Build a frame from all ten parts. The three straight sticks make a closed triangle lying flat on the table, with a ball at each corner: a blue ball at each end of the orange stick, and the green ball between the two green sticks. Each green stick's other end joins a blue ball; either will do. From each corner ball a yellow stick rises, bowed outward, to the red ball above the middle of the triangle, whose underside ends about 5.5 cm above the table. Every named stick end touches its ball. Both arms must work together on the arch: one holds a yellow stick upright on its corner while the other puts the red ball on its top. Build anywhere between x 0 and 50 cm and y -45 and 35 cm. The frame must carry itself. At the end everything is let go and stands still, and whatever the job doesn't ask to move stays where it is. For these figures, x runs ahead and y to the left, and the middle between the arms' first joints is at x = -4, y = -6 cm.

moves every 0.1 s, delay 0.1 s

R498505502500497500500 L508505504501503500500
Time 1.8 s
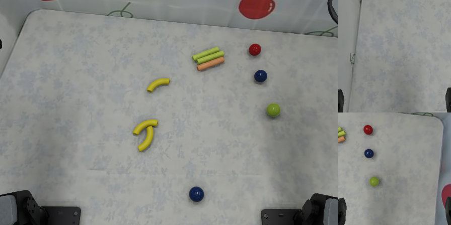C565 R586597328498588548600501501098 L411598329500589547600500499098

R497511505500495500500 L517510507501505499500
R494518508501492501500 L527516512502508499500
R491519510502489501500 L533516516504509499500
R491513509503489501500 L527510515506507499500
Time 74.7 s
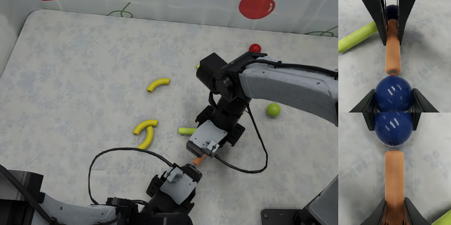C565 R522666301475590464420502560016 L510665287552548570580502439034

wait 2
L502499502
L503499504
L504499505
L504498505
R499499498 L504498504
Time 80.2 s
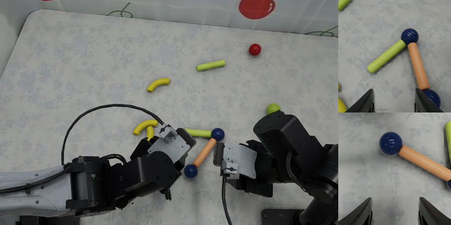C565 R530655284448584514517494598046 L504650300554565554568505426039

R493490520510528506506 L526497532499516501494
R493489519510526507500 L525496531500514500500
R492488521510527508500 L524496533500514500500
R491487521510529508500 L524496534500515500500
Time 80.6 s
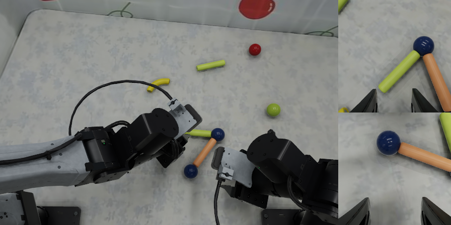C565 R530656283452584524533492594051 L507652311556569546560504420034

R490486520510527509500 L522496533500513500500
R489485520511528510500 L520499535500513501500
R488485520511530510500 L519503535499514502500
R488486519510527510500 L517504533499512502500
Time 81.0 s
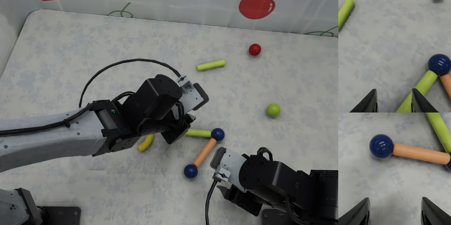C565 R529657282456583535549490586051 L511652323558571540554503416034

R487485519510529511500 L516505534499512503500
R484481520511530513500 L516505534499513503500
R482478517512527514500 L515505533499512503500
R478475518512527516500 L513507535499512503500
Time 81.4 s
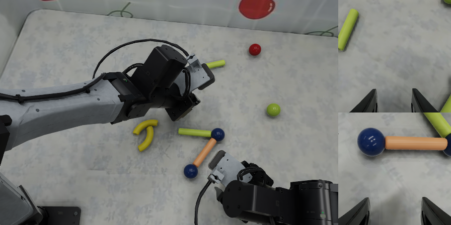C565 R529660281467583544565486575051 L514653336559573534547503412034

R478475517512528517500 L512509534498512504500
R478476516511526516500 L512509532498512504500
R477477514511527516500 L511510534497512504500
R478479514511528515500 L511511534496513505500
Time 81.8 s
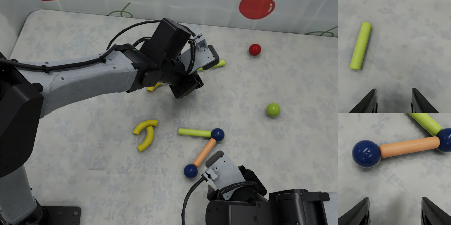C565 R526659281473581552577486562051 L517654346559576529541503409034

R481481513511524514500 L509511527497511504500
R481482513511525514500 L506512524497510504500
R481482512511525514500 L504513518496510504500
R481483511511521512500 L506511517497509503500
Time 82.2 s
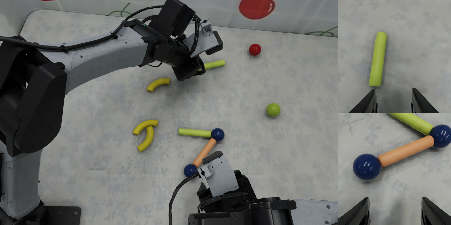C565 R522659282483578560590488541051 L520656357558579522533502406034

R480485511512523512500 L505511516497508503500
R481486512512524512500 L503512513496508503500
R482486511511520510500 L504510510497507502500
R483486511511519510500 L501511504497505501500
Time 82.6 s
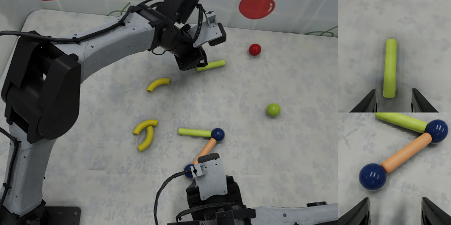C565 R518660282494576565597490521051 L521656363557580518529502404034

R485486511511517509500 L500510499497504501500
R483488511512516508500 L502509500498504500500
R486488511511512507500 L503508502499503499500
R487488511511512507500 L503507503
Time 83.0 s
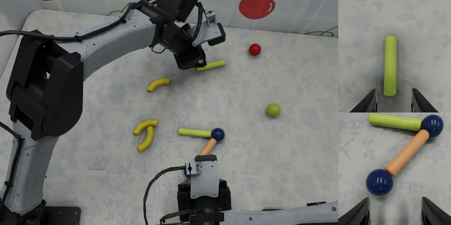C565 R515660282502575566600493504051 L521657362556581516527500404034

R486488511511512507500 L502507503
R484489512511512506500 L502503503
R487490512511509505500 L502499503
R491489512510505504500 L502497502
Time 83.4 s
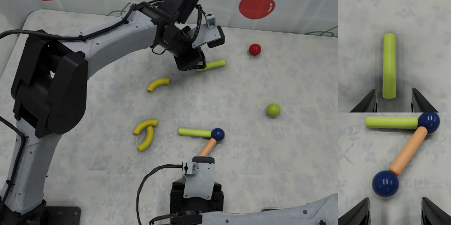C565 R513659282507574567600496494051 L521660363556581514526498403034

R493489511510502503500 L502497502
R492489511509500503500 L502498502
R491489511509499503500 L501498501
R490489512509499503500
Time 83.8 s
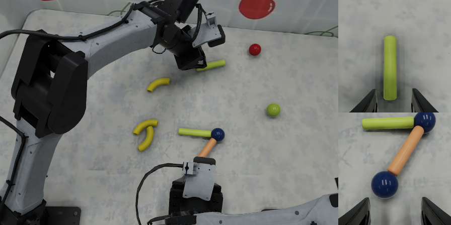C565 R513659282509573568599497490051 L521659363557581514525499403034

R491490510509499502500
R493493509507499502500
R497495507505499501500
R499497505503500501500
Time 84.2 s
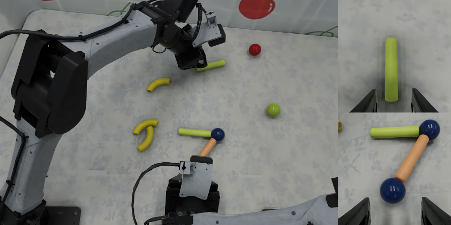C565 R511657284507569572600499491051 L521659363557581515525499403034

R499499503
hold
hold
hold
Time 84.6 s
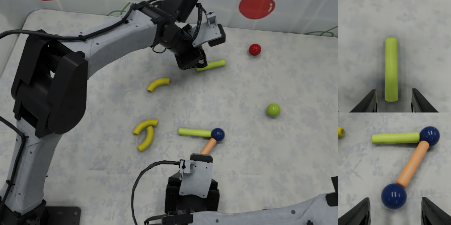C565 R511657285507568573600500491051 L521659363557581515525499403034

hold
hold
hold
hold
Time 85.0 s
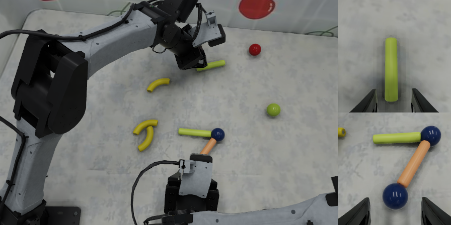C565 R510657285507568573600500491051 L521659363557581514525499403034

hold
hold
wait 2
R501508501 L502505502
R501515504 L505512503
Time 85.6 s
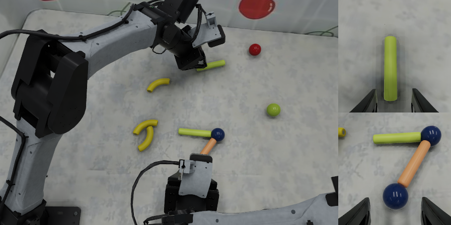C565 R510657285506568573600501490051 L521659363557581514525499403034

R502514504 L505512503
R501516504 L506518504500501500500
R499515503 L505523503
R499515504 L506525503
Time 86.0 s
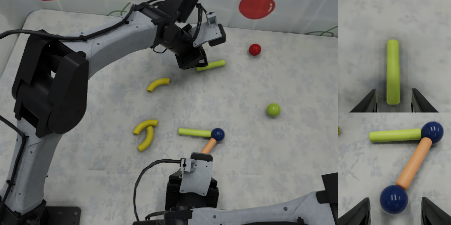C565 R511661286507568573599501490051 L522660364558580515525500403034

R499512503 L505520502
R499509503 L505517502
R499509502 L506515502
R501510503 L506516502
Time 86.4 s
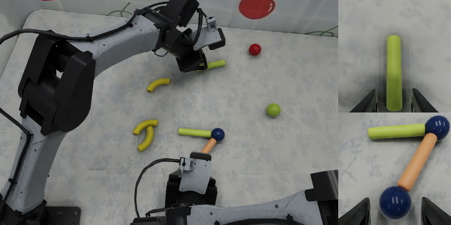C565 R511663287507568573599501490051 L522664365558580515525500403034

R501509503 L505517502
R500509503 L505517501
R500509503 L505517501
R501507502 L505514501
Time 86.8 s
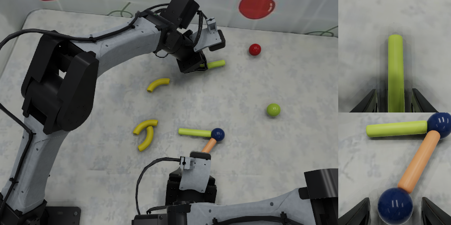C565 R511666288507568573599501490051 L523666365558580515525500403034

R501505501 L504513501
R500502500 L503511501
R501502500 L503511500
R501502500 L503511500
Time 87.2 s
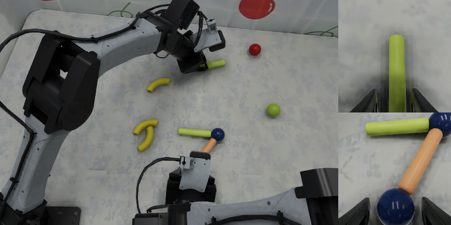C565 R511667288507569573599501490051 L523666365558580515525500403034

R501502500 L503511500
R501502500 L503509500
L503503500
L503497501
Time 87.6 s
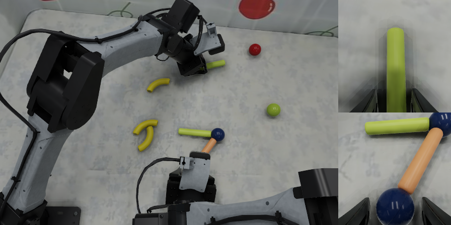C565 R511667288507569573600500490051 L523670365557581514525499403034

L502497501
L501498501
L500498501
hold
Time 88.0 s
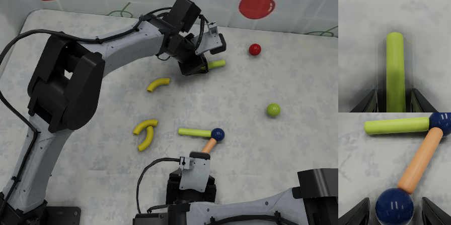C565 R511667288507568573600500490051 L524669365558580514525500403034

hold
hold
R501499500501501499472 L500500501500499499474
R502499501501501498472 L500500501500500499474
R501496501501501499485 L499490500500500499487
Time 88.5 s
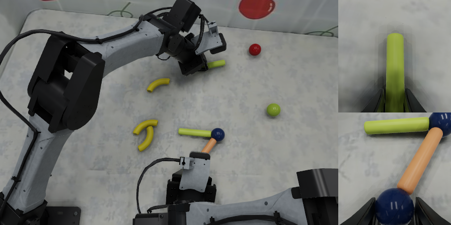C565 R511668289508568573600499490034 L524669366558580515525500403016

R499494500500501500490 L499481499500500500492
R499494499499501501490 L498475497500506500492
R498494499499501501490 L497470495500512500492
R498494499 L494470488500519500490
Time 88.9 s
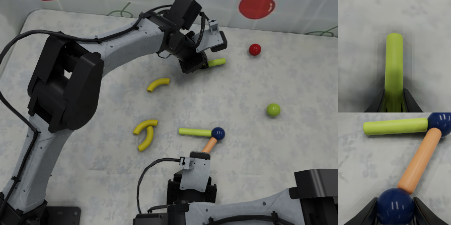C565 R512668289508568573600498490034 L524666366558580514524500403016

R498494499 L490476478499524500490
R497494499 L482485469497527501490
R497494499 L478488462497528502490
R497495499 L477485456498529501490
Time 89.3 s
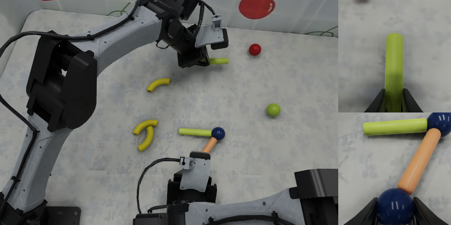C565 R512667289508567573600498490034 L523661362559580503504501400016

R498496499 L477480452499530499490
R499497499 L475477448499530498490
R499498499 L474476447499529497490
R499498499 L479478458499522497490
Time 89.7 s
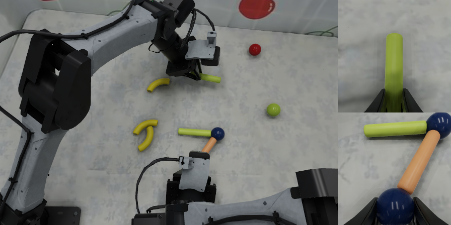C565 R511666289508568573599498490034 L517660349555582485474499403016

L479482458499521497490
L478485455499522497490
L480486459498519497490
L481486456498521497490
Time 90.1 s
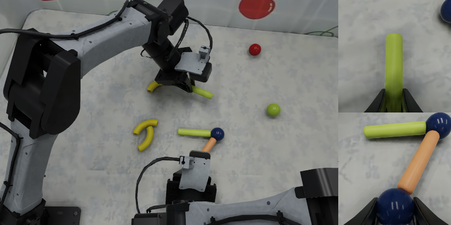C565 R511666289508568573599499490034 L511660339551582475457499410016

L480487454498523496490
L482487458498519497490
L482489455497521497490
L483489452497523497490
